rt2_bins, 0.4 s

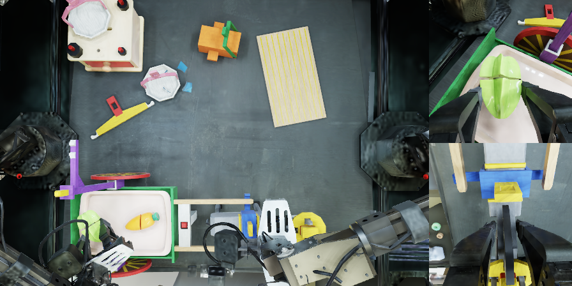R -162 -115 180, 0 -1 -100, 100 2 0, 22. L -177 276 136, 63 39 -67, 57 -82 6, 40. Camera -3 0 852, 3 1 -100, 0 -100 -1

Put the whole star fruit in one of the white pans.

0 130 92 131 128 128 128 212 143 77 160 93 164 151 169
